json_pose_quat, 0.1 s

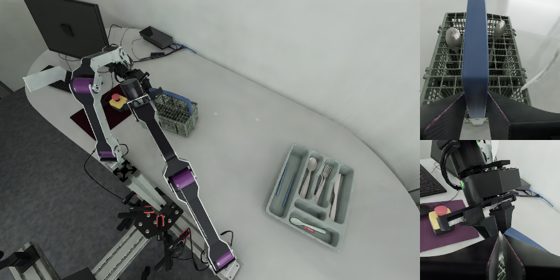R 278 339 248, 53 73 -44, 85 -48 23, 4. L 330 383 161, 20 -68 -71, -96 -29 0, 16. Camera -6 -250 816, 41 33 -85, 62 -78 -1
{"right": {"position": [0.278, 0.339, 0.248], "rotation": [0.178, -0.701, -0.478, -0.499], "gripper": 0.004}, "left": {"position": [0.330, 0.383, 0.161], "rotation": [0.230, 0.742, -0.551, 0.306], "gripper": 0.016}}

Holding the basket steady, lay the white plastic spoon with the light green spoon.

{"right": {"position": [0.276, 0.326, 0.282], "rotation": [0.180, -0.718, -0.466, -0.484], "gripper": 0.000}, "left": {"rotation": [0.230, 0.741, -0.551, 0.307], "gripper": 0.000}}
